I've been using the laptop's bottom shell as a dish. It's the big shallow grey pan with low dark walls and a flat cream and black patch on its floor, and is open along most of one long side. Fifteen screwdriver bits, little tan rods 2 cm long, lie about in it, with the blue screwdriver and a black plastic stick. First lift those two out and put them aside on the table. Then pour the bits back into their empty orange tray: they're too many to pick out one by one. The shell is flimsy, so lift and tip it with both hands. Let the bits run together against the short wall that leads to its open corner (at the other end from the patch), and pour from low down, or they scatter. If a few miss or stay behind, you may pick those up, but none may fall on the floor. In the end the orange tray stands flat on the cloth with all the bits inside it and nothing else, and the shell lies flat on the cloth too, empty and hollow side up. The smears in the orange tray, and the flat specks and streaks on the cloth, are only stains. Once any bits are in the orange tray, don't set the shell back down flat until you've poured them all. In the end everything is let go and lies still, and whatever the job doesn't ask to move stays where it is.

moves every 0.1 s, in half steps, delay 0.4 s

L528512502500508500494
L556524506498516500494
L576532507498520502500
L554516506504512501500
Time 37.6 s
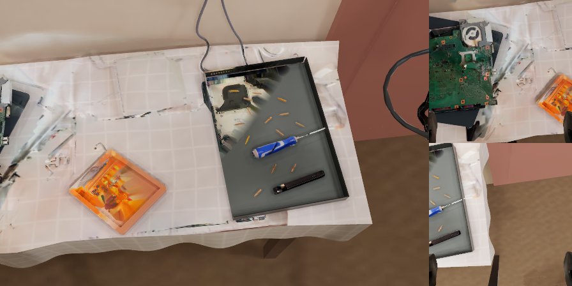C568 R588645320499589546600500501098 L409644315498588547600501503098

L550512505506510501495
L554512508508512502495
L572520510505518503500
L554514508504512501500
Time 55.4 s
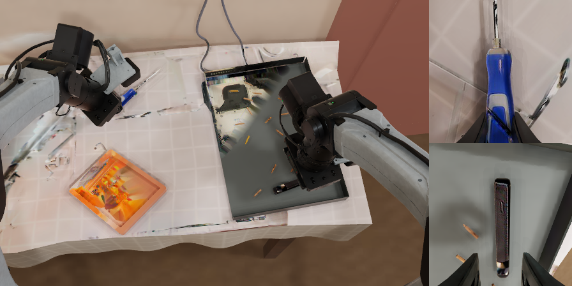C568 R546707314499600498536498407034 L453715353528592526569500428019

R502496498
R512510503 L498498500500500498521
R519520508500498500500 L498498500500500498521
R522526511 L500498500500500500518
R520522519502496500500
R512520519504496501500
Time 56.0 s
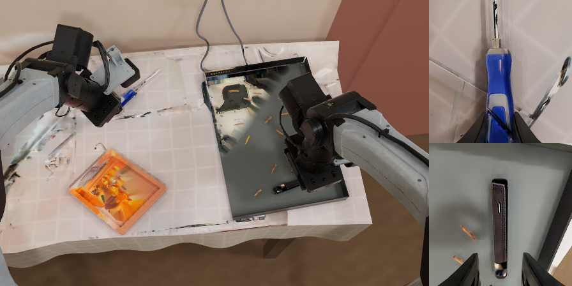C568 R547707313500600497536497407034 L452715352528592526570499428020

R504518517506496501500
R503518513504496501500
R503518513
R501518513
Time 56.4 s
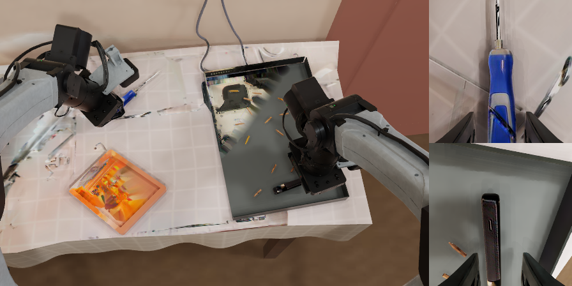C568 R549711313501600495537495407034 L452715353528592526570499428039

R503514513
R503508513
R501502513506498501500
R504500511
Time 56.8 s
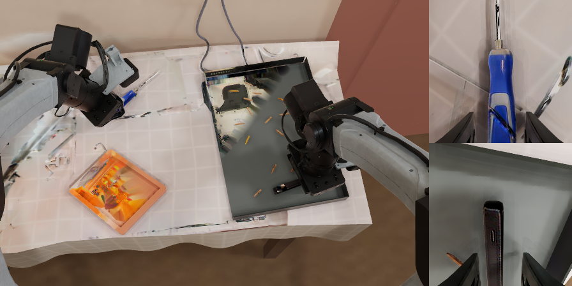C568 R549714313501600495538495408034 L452715353528592526570499428039

R504500511
R504498511
R504498511
R504498511
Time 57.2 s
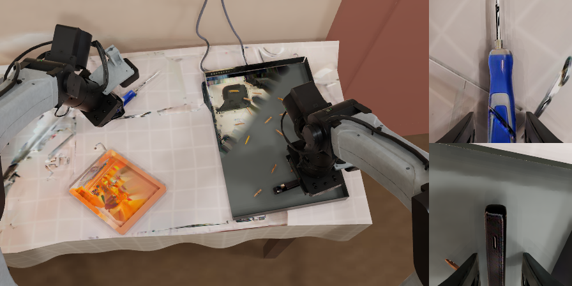C568 R549715313501600495538495408034 L452715353528592526570499428039

R504498509
R504498509
R504498509
R504498509
R504498511
R504498509
R503496507
R503496507
R503496505
R503498505
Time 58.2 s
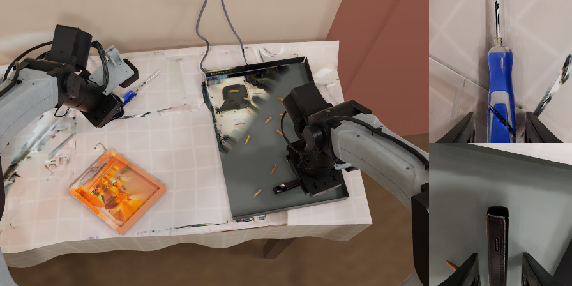C568 R549716314500600496539496408034 L452715352528593526570499428039

R503496505
R503496505
R503496505
R503496505
R503498505
R503498505
R501498504
R501498504
R501496504
R501498504502500500466
R501498504502500500466
R501498504502500500487
R501496504502500500488
R501496504502500500488
